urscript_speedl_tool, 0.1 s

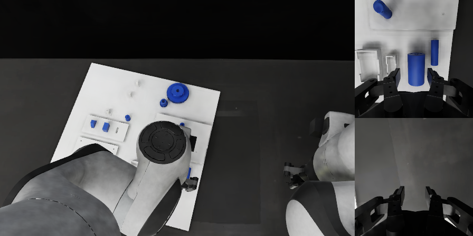R 262 665 124, 0 100 0, 97 0 -23, 36. L -24 770 147, -1 100 1, 97 1 -23, 47. Camera 822, 0 93 38, 100 0 0

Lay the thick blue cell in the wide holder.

speedl(in_tool([0.000, 0.000, 0.000, 0.00, 0.00, 0.00]), a=5) # right
rq_move(147) # right
speedl(in_tool([0.000, 0.000, 0.018, 0.00, 0.00, 0.00]), a=5) # left
rq_move(114) # left
